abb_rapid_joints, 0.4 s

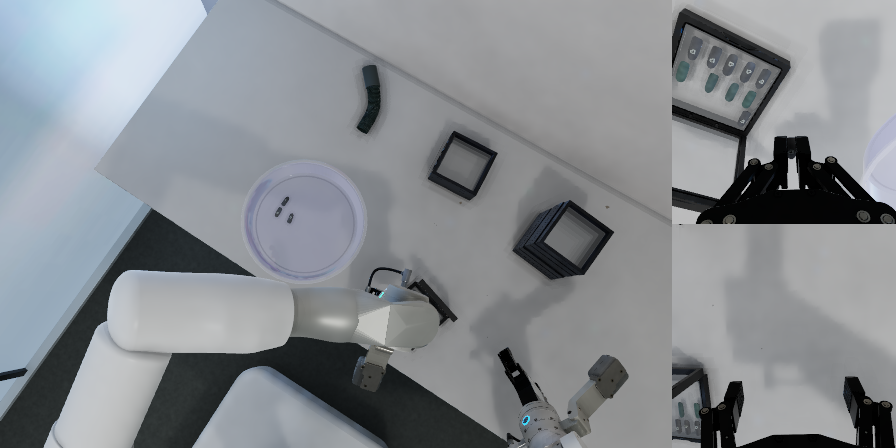R joints 52 54 -54 -105 143 27 -73, 469 -225 98, 36 12 -93, -30 -92 -24, 72. L joints -108 6 128 -77 -10 -13 -60, 458 22 74, 10 3 -99, -23 97 1, 6. Camera 397 95 1158, 11 7 -99, 53 -85 0
T_ROB_R: MoveAbsJ [51.7,53.7,-53.9,-105.0,142.8,27.1,-72.8], vmax, fine, tool0;
T_ROB_R: g_MoveTo 72.4;
T_ROB_L: MoveAbsJ [-108.5,6.1,128.2,-76.7,-10.5,-12.8,-60.0], vmax, fine, tool0;
T_ROB_L: g_MoveTo 6.4;

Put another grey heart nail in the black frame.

T_ROB_L: MoveAbsJ [-105.0,2.3,127.4,-71.3,0.3,-27.1,-54.2], vmax, fine, tool0;
T_ROB_L: g_MoveTo 4.2;
